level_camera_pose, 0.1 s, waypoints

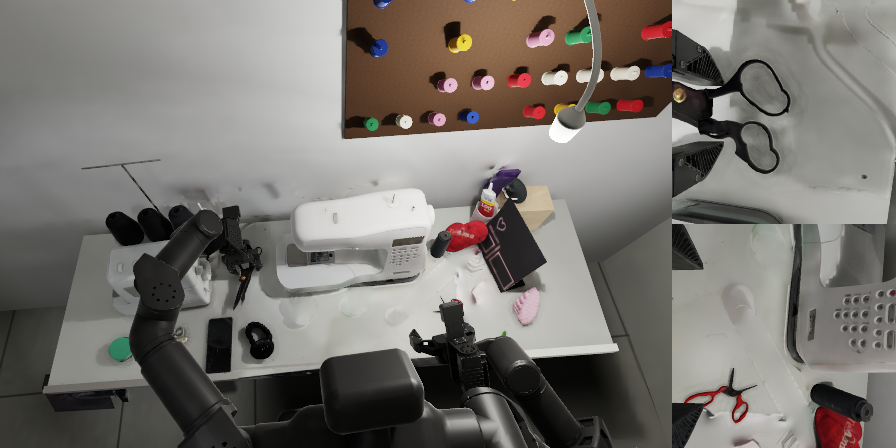R 256 1126 261, -10 83 55, 98 -1 19, 108. L -282 1240 466, 1 100 1, 98 -1 21, 54. Camera 1293, 0 89 45, 100 1 0
R564782315490583555598499519108 L430810366501600501598499521054

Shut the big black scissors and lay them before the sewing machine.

L430808365501600501599499514013
